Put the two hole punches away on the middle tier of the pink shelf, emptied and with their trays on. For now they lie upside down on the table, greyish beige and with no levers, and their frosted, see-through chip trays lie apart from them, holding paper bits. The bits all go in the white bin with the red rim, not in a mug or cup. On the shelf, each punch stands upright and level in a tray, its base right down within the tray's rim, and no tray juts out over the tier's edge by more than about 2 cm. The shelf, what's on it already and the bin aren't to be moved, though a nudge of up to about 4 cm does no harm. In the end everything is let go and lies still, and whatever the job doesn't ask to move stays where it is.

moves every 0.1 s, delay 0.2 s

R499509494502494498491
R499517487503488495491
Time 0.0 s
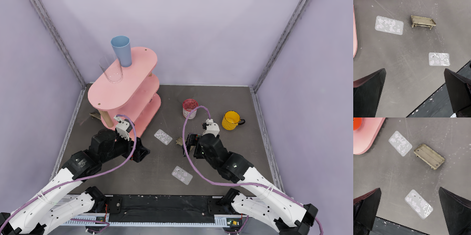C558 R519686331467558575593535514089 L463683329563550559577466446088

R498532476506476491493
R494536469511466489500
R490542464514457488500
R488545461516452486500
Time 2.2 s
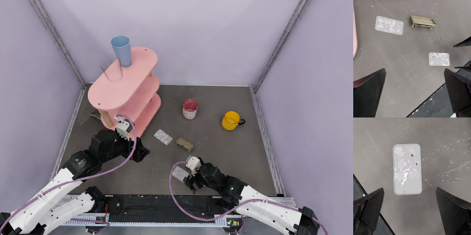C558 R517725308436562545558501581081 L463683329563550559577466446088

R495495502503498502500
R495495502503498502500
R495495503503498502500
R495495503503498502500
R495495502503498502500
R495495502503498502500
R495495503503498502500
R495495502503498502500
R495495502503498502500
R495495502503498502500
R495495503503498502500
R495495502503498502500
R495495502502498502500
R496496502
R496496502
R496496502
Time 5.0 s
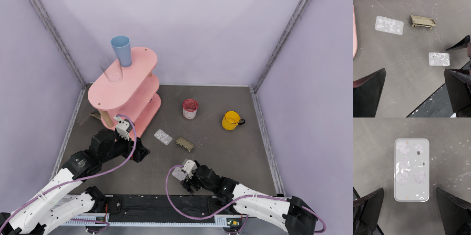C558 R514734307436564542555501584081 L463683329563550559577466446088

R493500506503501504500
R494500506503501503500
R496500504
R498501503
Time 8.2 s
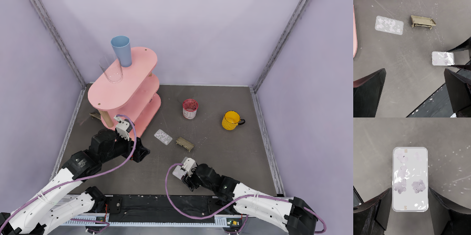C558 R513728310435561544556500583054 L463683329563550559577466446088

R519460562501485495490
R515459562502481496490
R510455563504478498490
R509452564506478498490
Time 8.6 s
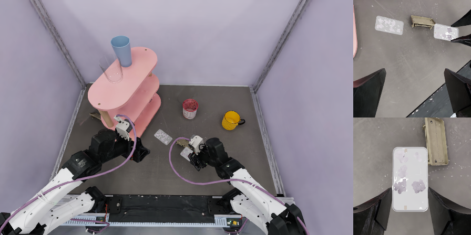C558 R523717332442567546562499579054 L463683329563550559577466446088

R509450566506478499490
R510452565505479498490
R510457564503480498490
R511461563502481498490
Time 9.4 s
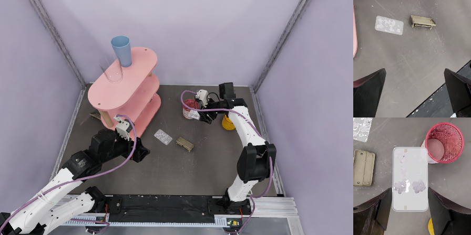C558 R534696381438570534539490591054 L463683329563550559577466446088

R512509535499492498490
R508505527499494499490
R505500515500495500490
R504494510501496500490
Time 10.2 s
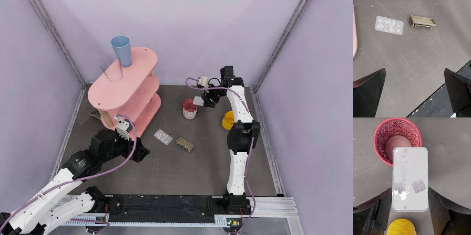C558 R541702405442576530531487594054 L463683329563550559577466446088

R491484497513490465490
R496485497514492463490
R501481497516493463490
R503477497518493464490
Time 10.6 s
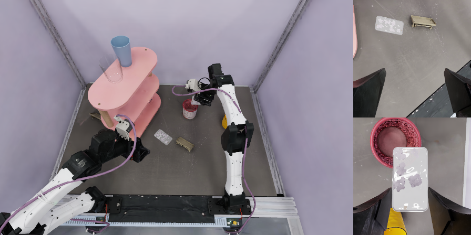C558 R535701405465588533513470594054 L463683329563550559577466446088

R503470500520494469490
R503464504521494474490
R505464507518497484490
R507467508514499491490
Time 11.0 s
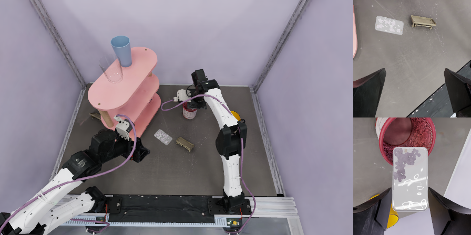C558 R533703402491592538493461592054 L463683329563550559577466446088

R507470507510500496490
R505473504508499498490
R504474502507499499490
R504475502507499499490
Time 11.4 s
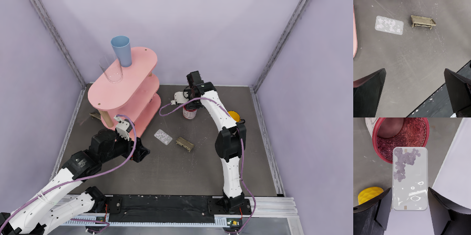C558 R533701403496590544489456589054 L463683329563550559577466446088

R503475501506499499490
R503475501506499499490
R503474501506499500490
R504474501506499500490
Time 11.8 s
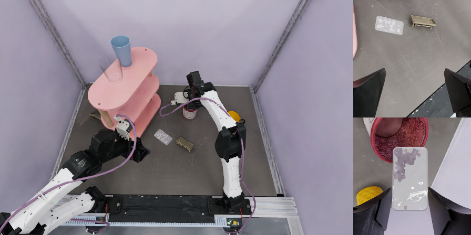C558 R533701403497590544489456589054 L463683329563550559577466446088

R503475501506499500490
R502475500506499500490
R502475500506499500490
R503475501506500500490
R503475500506500500490
R503475500506500500490
R503475500506499500490
R503475500506499500490
R503475500506499500490
R503474500506499500490
R503474501506500500490
R503474500506500501490
R503474500506500501490
R503474501506500501490
R502474500506499501490
R502474500506499501490
R502474500506499501490
R502474500506499501490
R502474500506499500490
R501476500505499500490
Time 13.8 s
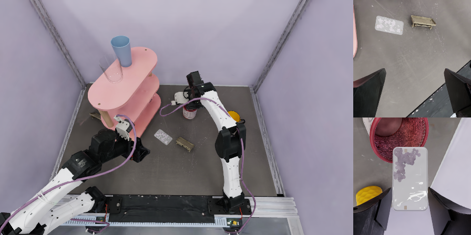C558 R533701404498589545488455589054 L463683329563550559577466446088

R501483500504500500490
R501492501
R502494502
R502494502
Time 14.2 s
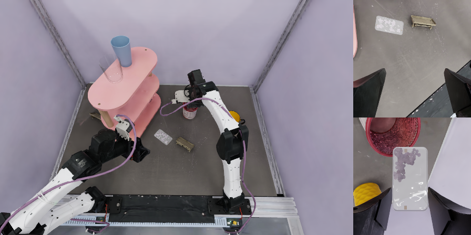C558 R534696403497588548488452587054 L463683329563550559577466446088

R502494502
R501493499500497491490
R501491497499495482490
R499493500500492474490
R493500503500490470490
R491514503497490465490
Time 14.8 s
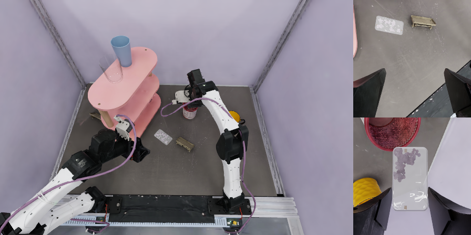C558 R535693403502587549483451586054 L463683329563550559577466446088

R493522503496491462490
R493520503497493461490
R493516501498494461490
R493512501499495462490
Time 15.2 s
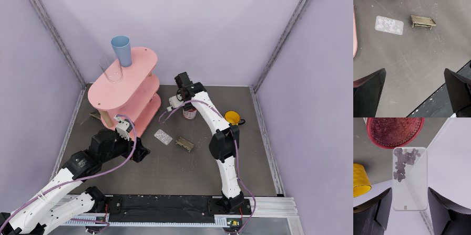C558 R529695404520584551461459583054 L463683329563550559577466446088

R494511500498496462490
R494508501500497466490
R494506502503498470490
R493502502509498475490
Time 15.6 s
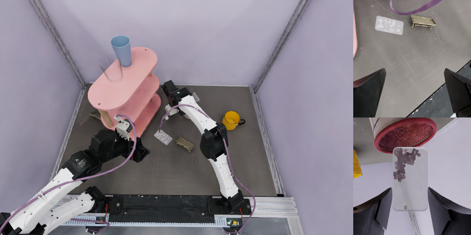C558 R524699404541575553445474580054 L463683329563550559577466446088

R492498504515498479490
R492501502516497480490
R493494499517497481490
R494481499519497484490
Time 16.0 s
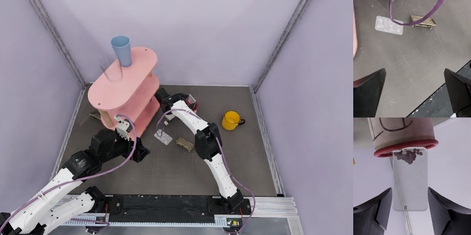C558 R521704404554562557438483576054 L463683329563550559577466446088

R494474499520497485490
R496476498516498487490
R497483497512499488490
R499486496506500491490
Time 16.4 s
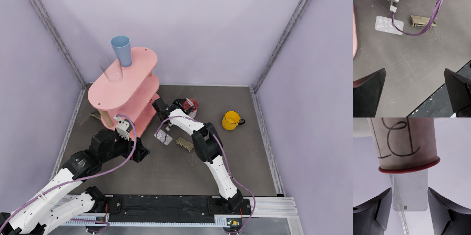C558 R520707402558547566431485571054 L463683329563550559577466446088

R502487494502500493490
R503477494500501494490
R504470494499501494490
R504461494499501493490
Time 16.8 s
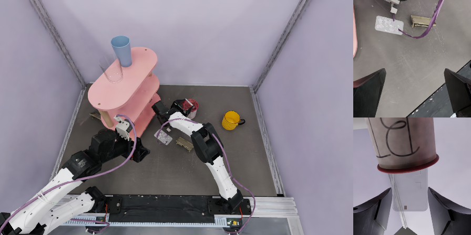C558 R519707402559542569429485569054 L463683329563550559577466446088

R503452495500501494490
R501449497503501496490
R499449498505501498490
R500461498504501498490
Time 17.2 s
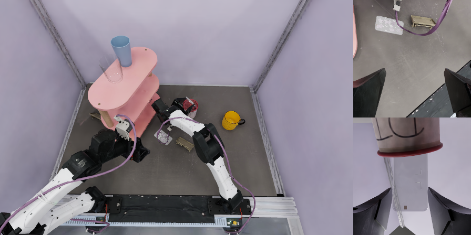C558 R520701401560542568429489570054 L463683329563550559577466446088

R500473497503501497490
R501482496502501496490
R501484496502501496490
R501484496502501496490
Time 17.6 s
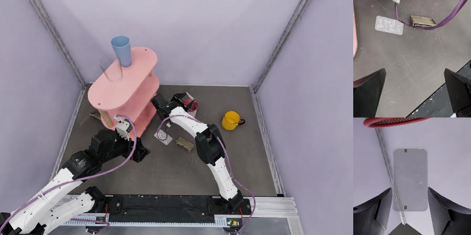C558 R519693402559542569429486569054 L463683329563550559577466446088

R501484496502501496490
R501484496502501496490
R501484497502501496490
R501484497502501496490
R500485497503501497490
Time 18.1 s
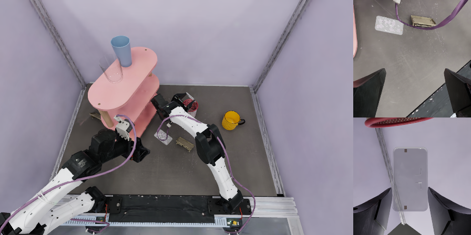C558 R519693402559542569429486569054 L463683329563550559577466446088

R500486498503501497490
R501486498503501498490
R501487498502501498490
R501487498502501498490
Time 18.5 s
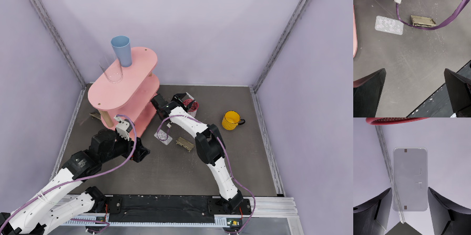C558 R519693401560541569429487569054 L463683329563550559577466446088

R501487499502501498490
R500487499503501498490
R500487499503501498490
R501488499503501498490
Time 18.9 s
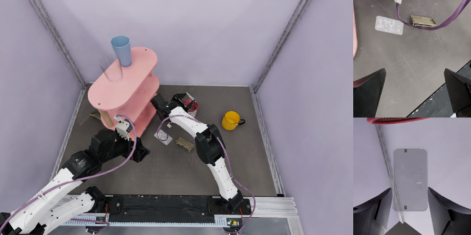C558 R519693401560541569429488569054 L463683329563550559577466446088

R500488499503501498490
R500488499503501498490
R501488499503501498490
R500488499503501498490
R500488499503501498490
R500488499503501498490
R500488499503501499490
R500481499 L496500490500504503500
R500475499 L492501479500508506500
R498477487500500506490 L488501471500512508500
R496485476498498512490 L487499466501514509500
